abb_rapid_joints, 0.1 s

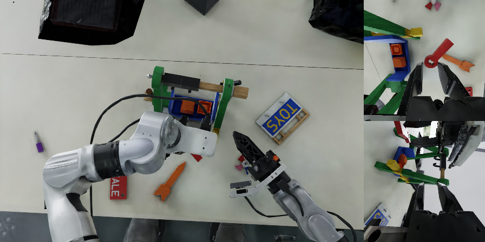R joints -9 -66 24 -28 -42 -6 -6, 291 -82 143, 71 70 -7, -4 14 99, 24. L joints -80 42 -63 -14 -12 65 -68, 277 24 85, 6 -28 -96, -99 13 -10, 26. Camera 145 19 834, 24 2 -97, 10 -100 0
T_ROB_R: MoveAbsJ [-9.3,-66.3,24.4,-27.7,-41.9,-5.8,-6.1], vmax, fine, tool0;
T_ROB_R: g_MoveTo 24.4;
T_ROB_L: MoveAbsJ [-80.2,42.0,-62.8,-14.4,-11.8,65.0,-68.0], vmax, fine, tool0;
T_ROB_L: g_MoveTo 26.1;

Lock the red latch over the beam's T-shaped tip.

T_ROB_R: MoveAbsJ [-13.8,-65.0,32.9,-23.0,-50.0,-16.7,-8.0], vmax, fine, tool0;
T_ROB_R: g_MoveTo 24.5;
T_ROB_L: MoveAbsJ [-80.4,41.9,-62.8,-15.2,-11.8,67.6,-67.4], vmax, fine, tool0;
T_ROB_L: g_MoveTo 0.0;
